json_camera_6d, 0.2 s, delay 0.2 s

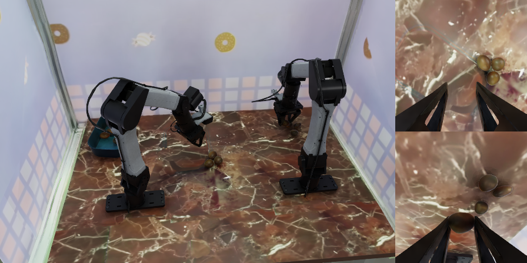R 365 -41 1420, -1 78 63, 96 -18 23, 42. L -11 34 1327, 27 57 77, 65 48 -59, 52. Camera 944, 0 -77 -63
{"right": {"position": [0.365, -0.041, 1.420], "rotation": [-0.294, -0.605, 0.740, 0.956, -0.181, 0.232], "gripper": 0.042}, "left": {"position": [-0.011, 0.034, 1.327], "rotation": [0.710, -0.662, 0.241, 0.650, 0.484, -0.586], "gripper": 0.052}}

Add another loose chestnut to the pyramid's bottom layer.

{"right": {"position": [0.299, -0.056, 1.415], "rotation": [-0.254, -0.625, 0.738, 0.967, -0.166, 0.192], "gripper": 0.037}, "left": {"position": [-0.053, 0.000, 1.345], "rotation": [0.746, -0.619, 0.248, 0.614, 0.494, -0.616], "gripper": 0.053}}
